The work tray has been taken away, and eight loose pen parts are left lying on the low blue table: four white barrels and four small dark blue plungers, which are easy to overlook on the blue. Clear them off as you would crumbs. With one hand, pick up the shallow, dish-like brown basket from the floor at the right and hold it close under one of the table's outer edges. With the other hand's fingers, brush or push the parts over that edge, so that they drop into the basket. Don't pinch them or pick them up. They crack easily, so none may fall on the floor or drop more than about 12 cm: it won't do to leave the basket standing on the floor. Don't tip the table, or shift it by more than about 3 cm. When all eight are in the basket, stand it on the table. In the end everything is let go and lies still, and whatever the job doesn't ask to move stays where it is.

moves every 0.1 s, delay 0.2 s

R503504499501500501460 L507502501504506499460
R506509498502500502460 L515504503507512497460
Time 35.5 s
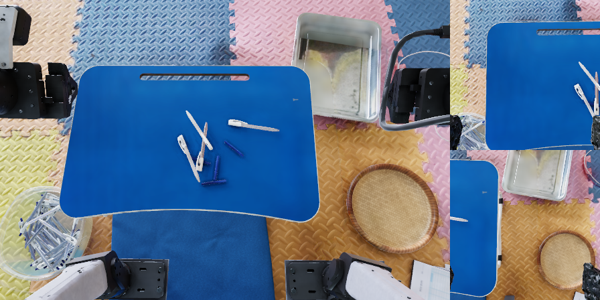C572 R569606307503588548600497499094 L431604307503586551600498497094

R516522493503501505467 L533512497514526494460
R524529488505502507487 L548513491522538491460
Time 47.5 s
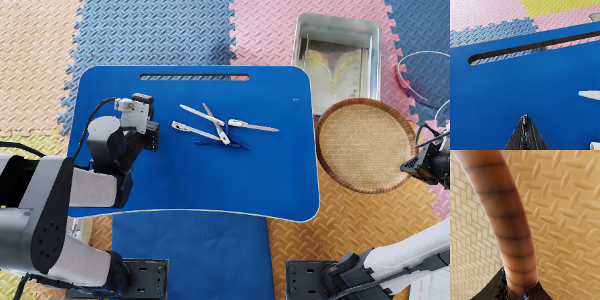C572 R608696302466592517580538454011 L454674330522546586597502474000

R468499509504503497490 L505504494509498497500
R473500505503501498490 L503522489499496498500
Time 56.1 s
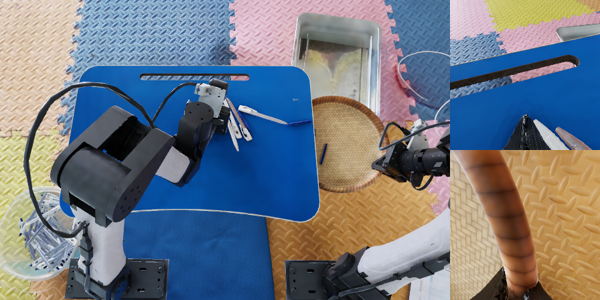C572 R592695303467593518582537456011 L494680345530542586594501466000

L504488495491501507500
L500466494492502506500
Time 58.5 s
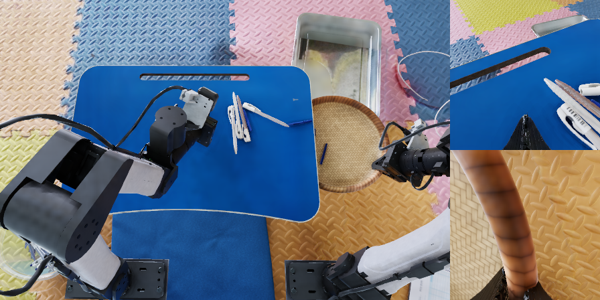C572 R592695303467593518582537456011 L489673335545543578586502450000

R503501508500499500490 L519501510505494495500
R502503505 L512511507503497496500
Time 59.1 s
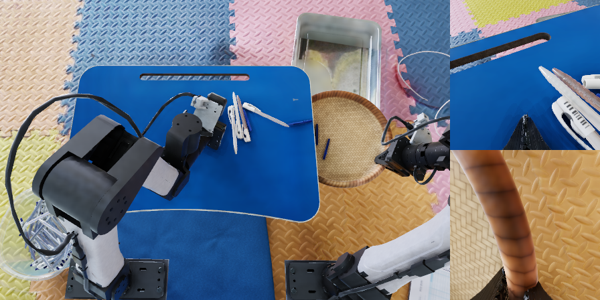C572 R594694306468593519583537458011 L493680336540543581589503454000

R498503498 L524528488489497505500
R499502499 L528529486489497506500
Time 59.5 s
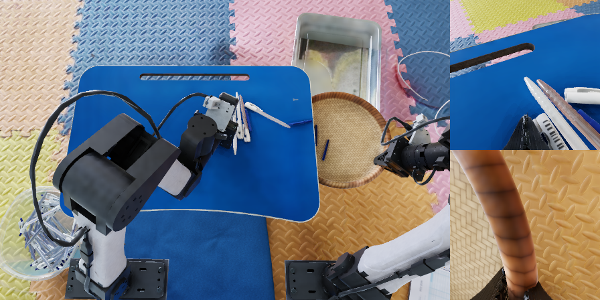C572 R593695306467593518582537457011 L501680337540541582589502455000

L531530485489498508500
L531530485489499508500
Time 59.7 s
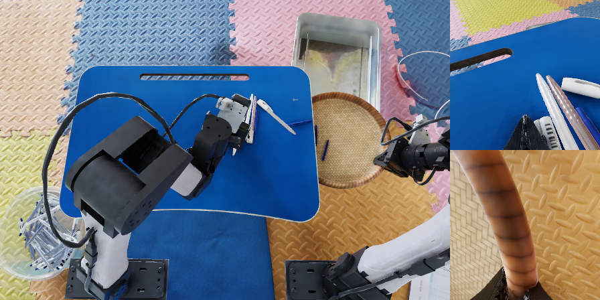C572 R593695306467593518582537457011 L508680336541541582589502454000

L531530484489499508500
L530530484490500508500
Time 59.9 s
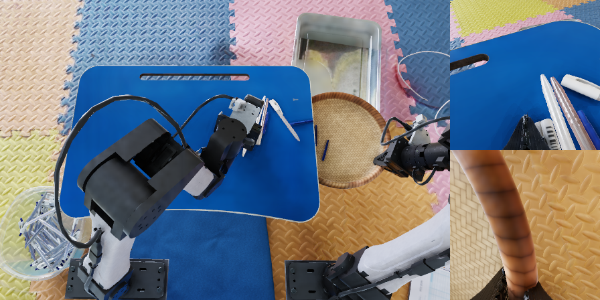C572 R593695306467593518582537457011 L515680335542541581589502454000

L531531483490500509500
L531531483490500509500
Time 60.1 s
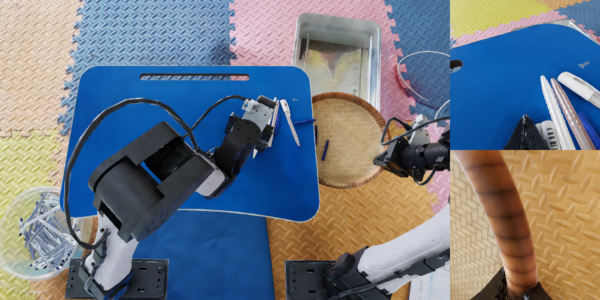C572 R593695306467593518582537457011 L521680335543541581588502452000

L531531482490501510500
L531531481491501510500
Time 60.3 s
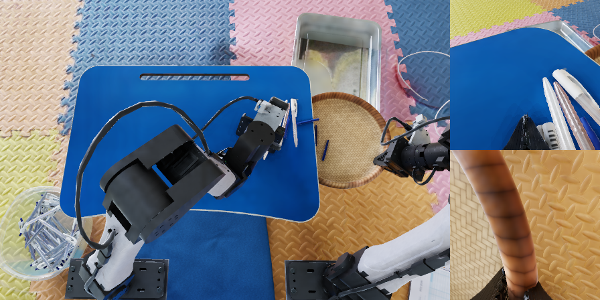C572 R593695306467593518582537457011 L528680334544541580587501451000

L530531481491501510500
L531531481491501510500
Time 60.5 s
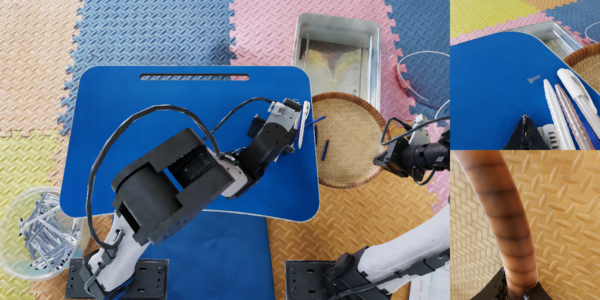C572 R593695306467593518582537457011 L535680333545541579586501450000

L530531481492502510500
L527531482492501510500
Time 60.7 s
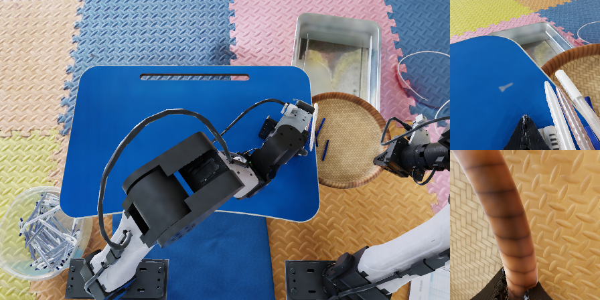C572 R593695306467593518582537457011 L542680332547541578585501448000

L524531482492500510500
L520526483492499511500
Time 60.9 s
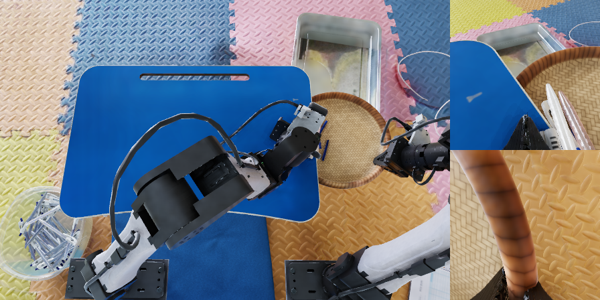C572 R593695306467593518582537457011 L549680330548541577584501446000

L518522483493499511500
L510496487494499509500
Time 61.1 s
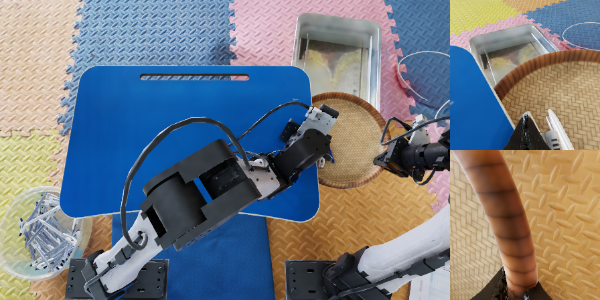C572 R593695306467593518582537457011 L554680329549541577584501445000

L505469492497498507500
L492450498499497502500
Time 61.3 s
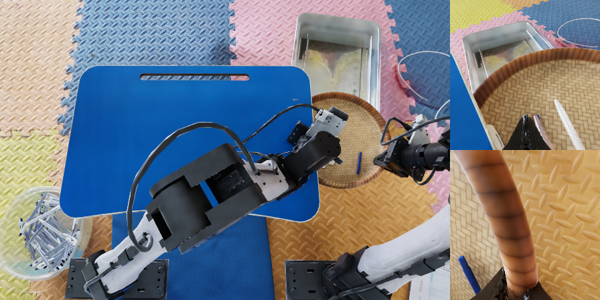C572 R593695306467593518582537457011 L558681327549544575583503444000

L484432501502496497500
L462430503505494491500
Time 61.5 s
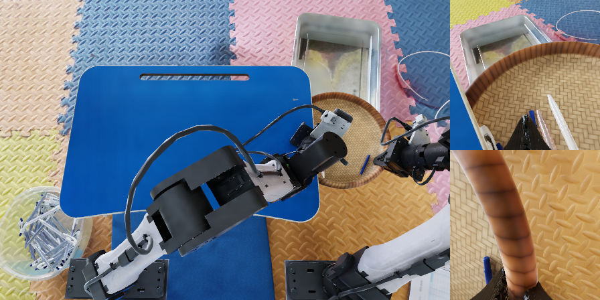C572 R593695306467593518582537457011 L558681326548548574582505444000

L440445502505493491500
L417470503503491495500
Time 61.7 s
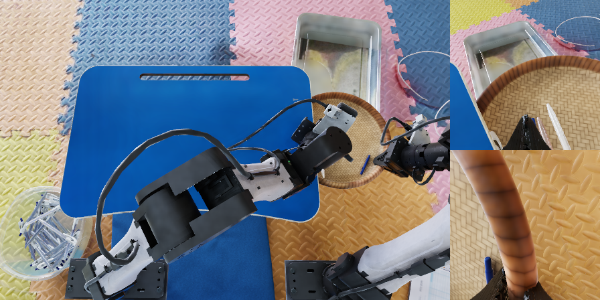C572 R593695306467593518582537457011 L557671326549545575583504444000

L411480504502492497500
L411480500502494497500
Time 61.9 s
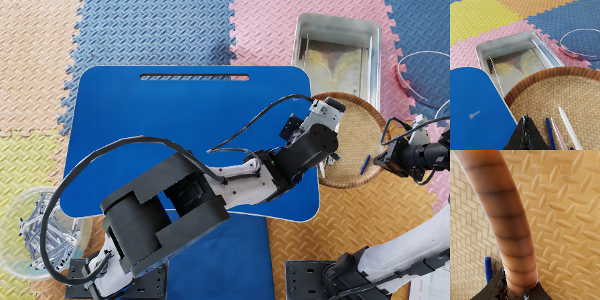C572 R593695306467593518582537457011 L546665326547543577585502447000

L415477498503496496500
L418477497503497496500
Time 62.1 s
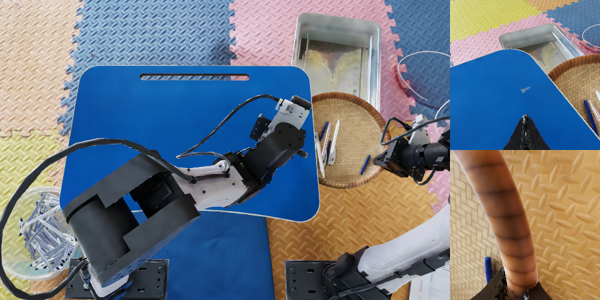C572 R593695306467593518582537457011 L529666326541545580588504453000

L420481496503498497500
L421485495502500498500
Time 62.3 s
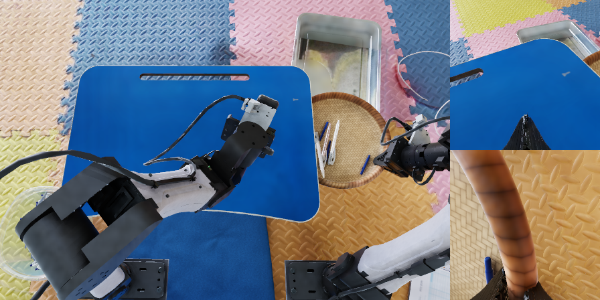C572 R593695306467593518582537457011 L513665326537545581590503457000

L423488493501501499500
L425490492501503499500
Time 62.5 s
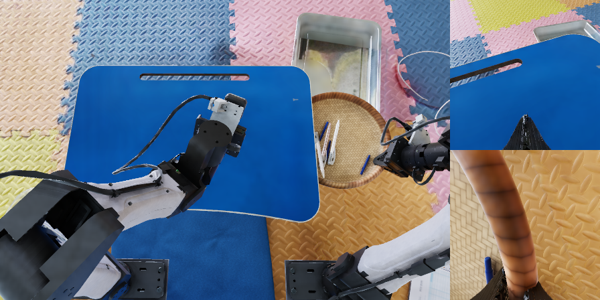C572 R593695306467593518582537457011 L498664326533545583592503461000

L427492490500504499500
L431496490500504499500
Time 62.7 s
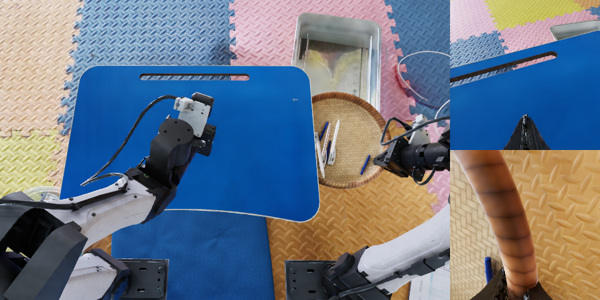C572 R593695306467593518582537457011 L482662327530544584594502465000

L436498489499503499500
L451499492499500500500
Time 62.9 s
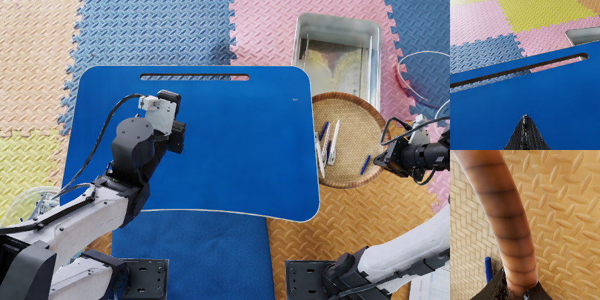C572 R593695306467593518582537457011 L466660327527542587595502470000

L462499494499496500500
L485500494
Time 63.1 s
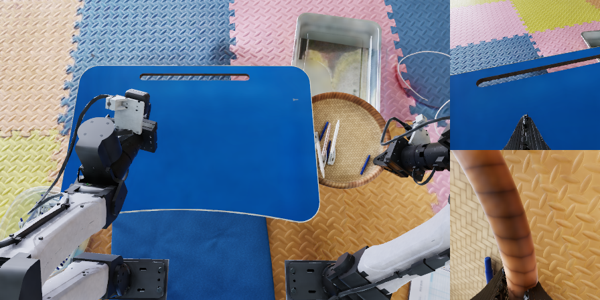C572 R593695306467593518582537457011 L452659327522541588597502475000

L497501494
L504501493498502499500
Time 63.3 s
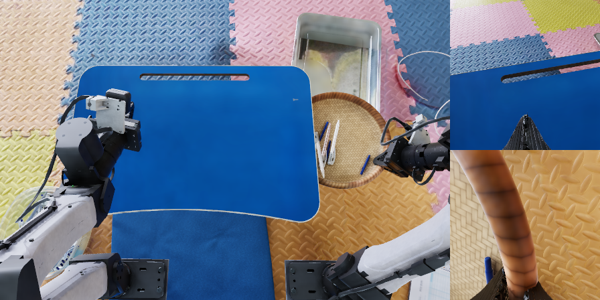C572 R593695306467593518582537457011 L446659327519541589598502478000

L504501493498502499500
L504501494
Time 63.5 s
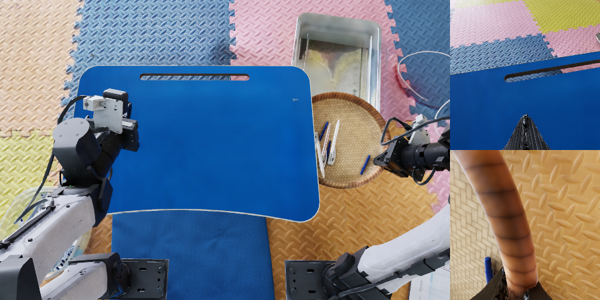C572 R593695306467593518582537457011 L445659327519541589598502478000

L504500494
L503501495
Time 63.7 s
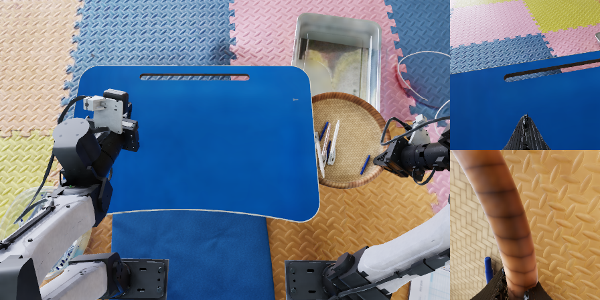C572 R593695306467593518582537457011 L445659327519542589598502478000

L503503496
L502504497
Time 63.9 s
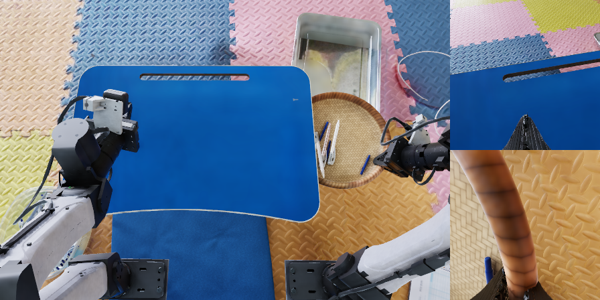C572 R593695306467593518582537457011 L446658327520541589597502477000

L501502498
hold
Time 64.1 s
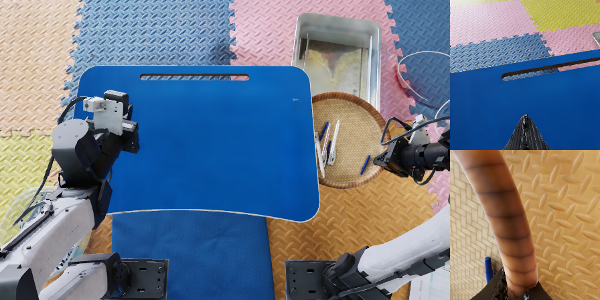C572 R593695306467593518582537457011 L446659326520542588597502477000

hold
hold
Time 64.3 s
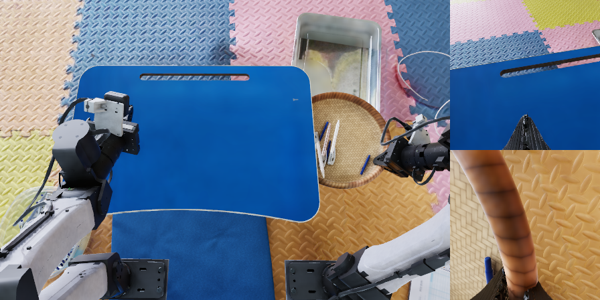C572 R593695306467593518582537457011 L446659325520543588597501477000

hold
hold
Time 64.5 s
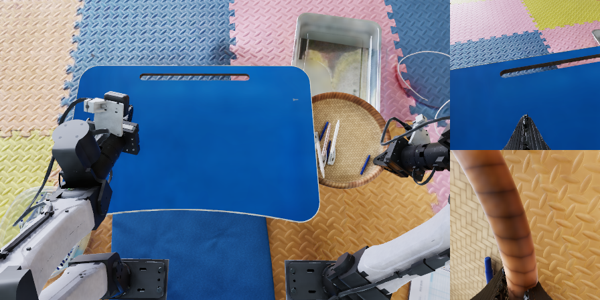C572 R593695306467593518582537457011 L446659325520543588597501477000

R504500498500499500490
R509500496499498501490
R522499494498497502490
R535499494499495502490
R546497493499497501490
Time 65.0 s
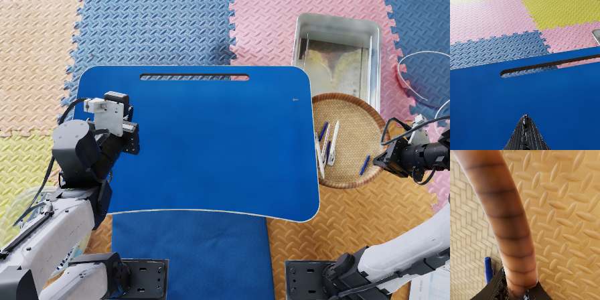C572 R593695306466593516582538457011 L446659325520543588597501477000

R548496491499497501490
R537486489497496502490
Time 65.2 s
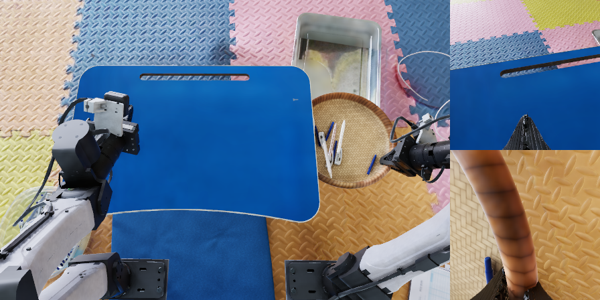C572 R600695306465592516582539458011 L446659325520543588597501477000

R529478488496496503490
R513461487495495504490
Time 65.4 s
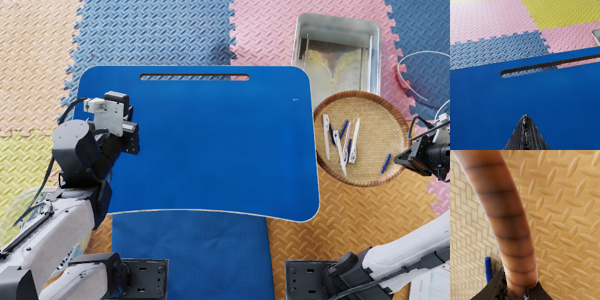C572 R608695307465592518581539457011 L446659325520543588597501477000

R503449487495495505490
R494441487495494504490
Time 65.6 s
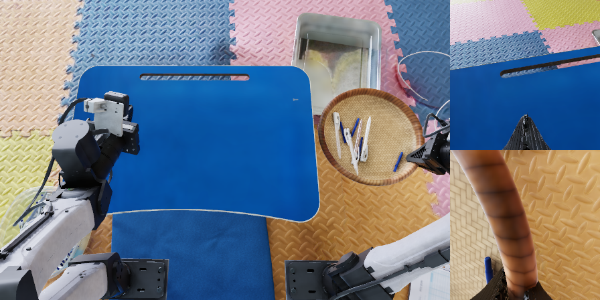C572 R613691307465592518582539458011 L446659325520543588597501477000

R492434489496494502490
R488437496499495498490
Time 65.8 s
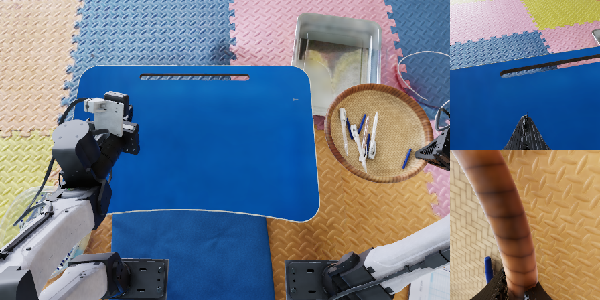C572 R614685307462591516581541458011 L446659325520543588597501477000

R484442502503497493490
R466459507504498492490
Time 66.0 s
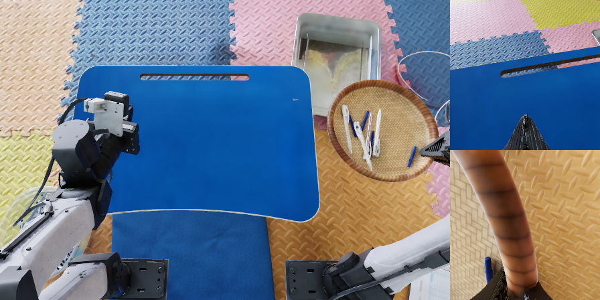C572 R614678307460591514581542459011 L446659325520543588597501477000

R451474510504500492490
R435488508503501495490
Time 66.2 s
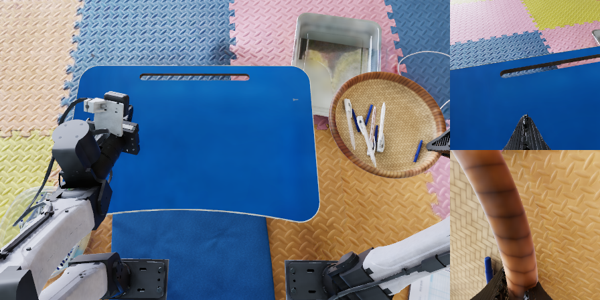C572 R612671308462591515583540461011 L446659325520543588597501477000

R433495510504502495490
R433495512505503495490
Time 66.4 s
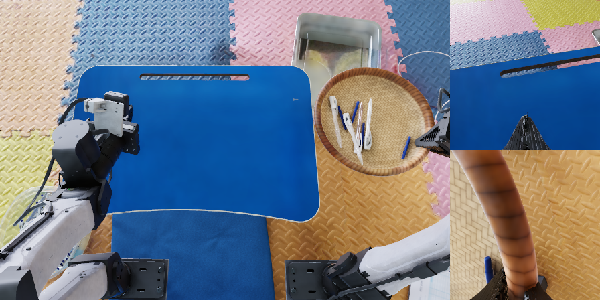C572 R601667308463592513584539463011 L446659325520543588597501477000

R434494514506504496490
R433493516507505497490
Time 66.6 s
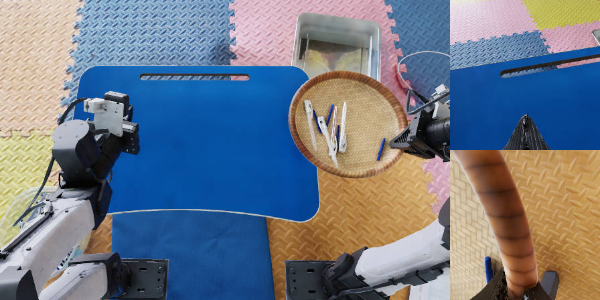C572 R587668308463592510585538463011 L446659325520543588597501477000

R432494517508505497490
R433495517508505498490
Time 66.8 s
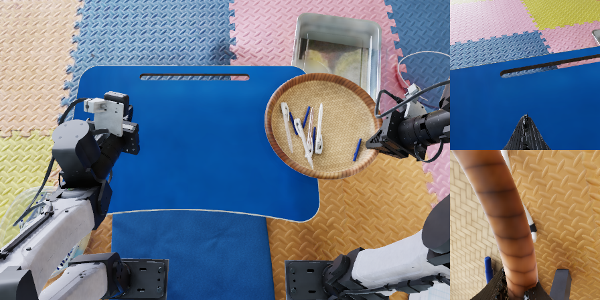C572 R574668308463593508586537464011 L446659325520543588597501477000

R435495517509504498490
R448497518510503499490
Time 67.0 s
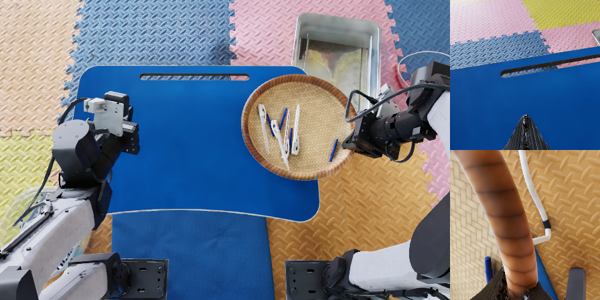C572 R561669308464593507587536465011 L446659325520543588597501477000

R460499519512501499490
R479507522513500499490
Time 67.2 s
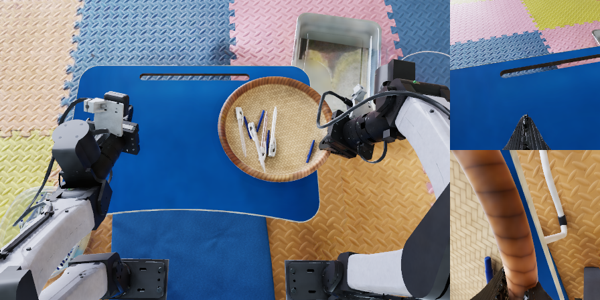C572 R549670307464593505588535467011 L446659325520543588597501477000

R491514524515499499490
R499516520513499499490
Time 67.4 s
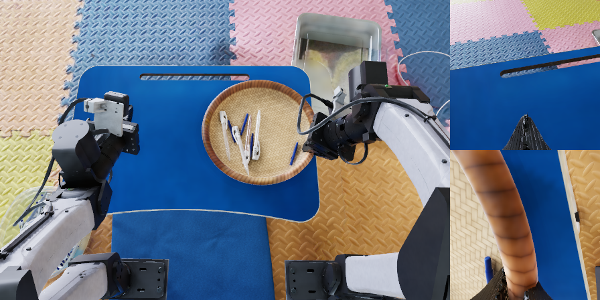C572 R542671306464593504588535468011 L446659325520543588597501477000

R501517516510499499490
R501514512507500499490
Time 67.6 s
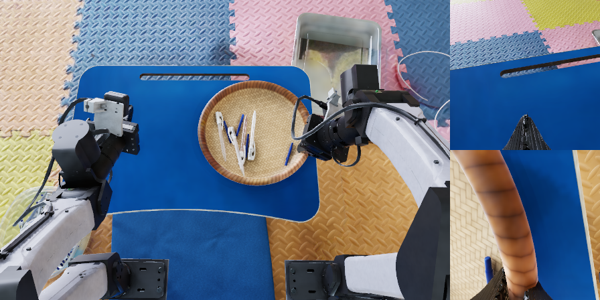C572 R541674307464593506588536469011 L446659325521543588597501477000

R501512510506500499490
R501507511506500499490
